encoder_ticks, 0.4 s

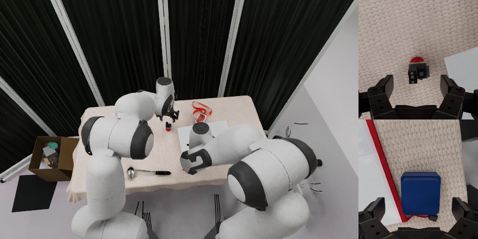R joints 16 2 10 -156 -1 158 76, 361 -76 77, 0 0 -100, -100 9 0, 85. L joints -12 28 -4 -110 3 138 -53, 605 83 100, 1 0 -100, -15 -99 0, 61. Camera -105 11 1156, 56 0 -83, 0 -100 0
2225,2070,2158,271,2038,3849,2918,85,1907,2363,2008,793,2077,3623,1440,61

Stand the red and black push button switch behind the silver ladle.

2225,2070,2158,272,2038,3849,2918,85,1892,2426,2020,812,2072,3660,1372,61
